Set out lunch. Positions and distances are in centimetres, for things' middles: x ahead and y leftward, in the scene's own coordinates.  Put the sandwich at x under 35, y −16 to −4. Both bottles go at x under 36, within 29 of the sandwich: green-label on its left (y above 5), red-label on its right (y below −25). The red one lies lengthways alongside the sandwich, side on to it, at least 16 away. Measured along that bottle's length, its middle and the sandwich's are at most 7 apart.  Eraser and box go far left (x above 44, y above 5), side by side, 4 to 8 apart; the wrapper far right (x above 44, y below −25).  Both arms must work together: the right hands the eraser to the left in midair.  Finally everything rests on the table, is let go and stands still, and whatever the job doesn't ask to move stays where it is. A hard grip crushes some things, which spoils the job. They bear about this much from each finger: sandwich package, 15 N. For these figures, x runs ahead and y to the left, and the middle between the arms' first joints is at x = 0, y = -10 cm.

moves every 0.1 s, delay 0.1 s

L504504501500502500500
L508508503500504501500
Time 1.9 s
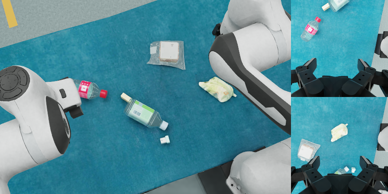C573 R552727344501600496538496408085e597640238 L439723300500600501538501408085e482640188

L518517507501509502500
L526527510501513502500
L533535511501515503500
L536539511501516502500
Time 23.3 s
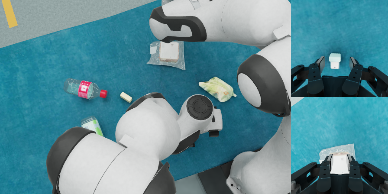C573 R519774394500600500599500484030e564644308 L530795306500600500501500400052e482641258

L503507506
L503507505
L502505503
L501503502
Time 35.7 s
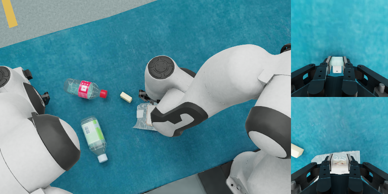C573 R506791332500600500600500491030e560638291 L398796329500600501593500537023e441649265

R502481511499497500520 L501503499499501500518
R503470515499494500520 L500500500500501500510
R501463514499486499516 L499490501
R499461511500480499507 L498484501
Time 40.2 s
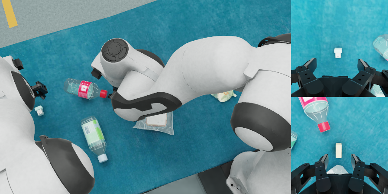C573 R477780340501600500556499583050e553642295 L399774329500600500593500537085e449640252

R498531498
R496530499
R496526501
R495522503
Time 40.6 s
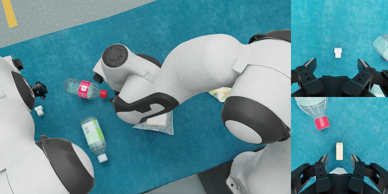C573 R478787338502600499556499583050e550644298 L399774329500600500593500537085e449640252

R495518504
R495515504
R494511504
R494510504
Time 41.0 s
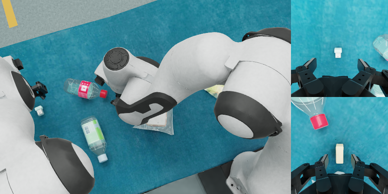C573 R478792338502600499556500583050e548646301 L399774329500600500593500537085e449640252

R494511504
R494512503
R495511503
R495509503
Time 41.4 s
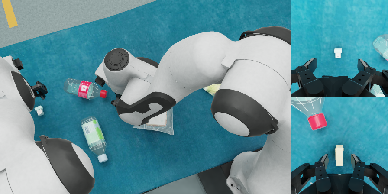C573 R478794338502600499556500583050e547648302 L399774329500600500593500537085e449640252

R494506503
R494504503
R494503503
R496503502
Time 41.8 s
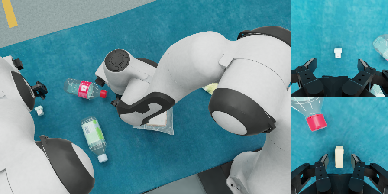C573 R478795338501600499556500583050e546648302 L399774329500600500593500537085e449640252

R498502501
hold
hold
hold
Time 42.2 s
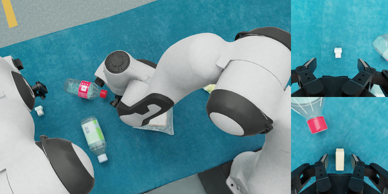C573 R477796339500600500556500583050e545649302 L399774329500600500593500537085e449640252

hold
hold
R500500500499499500460 L502499500501502500485
R500500500499499500460 L503498501502505501485
R500500500499499500460 L508495501505511502488
